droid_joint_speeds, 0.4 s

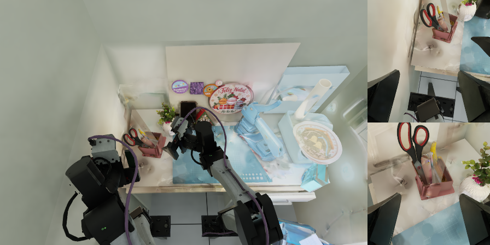R joints 21 74 42 12 -41 -12, 306 62 199, 42 87 -26, 90 -44 -1, 86. L joints 36 44 87 -80 22 16, 141 205 352, 82 13 -56, 15 -99 0, 87. Camera -84 -14 985, 51 2 -86, -1 -100 -2

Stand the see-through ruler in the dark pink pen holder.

[0.00, 0.00, 0.00, -0.01, 0.00, -0.01, 0.00, 0.00, 0.00, 0.00, 0.00, 0.00, 0.00, 0.00]
